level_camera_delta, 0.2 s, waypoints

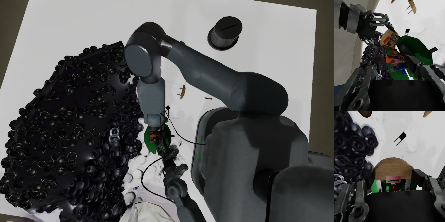R -59 1019 58, -1 100 0, 100 1 -3, 84. L -35 972 -56, -29 56 77, 64 72 -28, 56. Camera 1187, 0 99 12, 100 0 0

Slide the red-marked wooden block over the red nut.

R494503500497496500459 L500500500500500500499
